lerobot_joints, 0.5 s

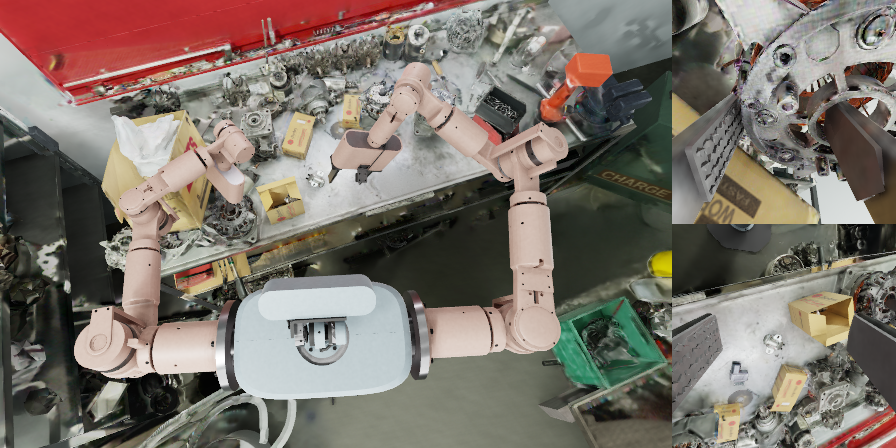R joints 2 81 24 -69 95 97 -123, 430 -76 339, -4 35 -94, -8 93 35, 81. L joints 9 82 -4 -62 -82 108 -4, 461 320 144, -21 27 -94, -77 -64 -1, 51. Camera -29 -20 1253, 34 -2 -94, -6 -100 0
{"right_j1.pos": 1.8, "right_j2.pos": 80.5, "right_j3.pos": 23.9, "right_j4.pos": -69.3, "right_j5.pos": 95.2, "right_j6.pos": 96.9, "right_j7.pos": -122.8, "right_grip.pos": 99, "left_j1.pos": 8.8, "left_j2.pos": 82.3, "left_j3.pos": -3.8, "left_j4.pos": -62.0, "left_j5.pos": -81.9, "left_j6.pos": 108.0, "left_j7.pos": -4.2, "left_grip.pos": 62}

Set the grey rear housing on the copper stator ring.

{"right_j1.pos": 1.4, "right_j2.pos": 80.5, "right_j3.pos": 23.7, "right_j4.pos": -69.4, "right_j5.pos": 95.2, "right_j6.pos": 96.8, "right_j7.pos": -123.1, "right_grip.pos": 100, "left_j1.pos": 10.9, "left_j2.pos": 81.4, "left_j3.pos": -2.7, "left_j4.pos": -61.1, "left_j5.pos": -80.4, "left_j6.pos": 105.6, "left_j7.pos": -3.0, "left_grip.pos": 13}
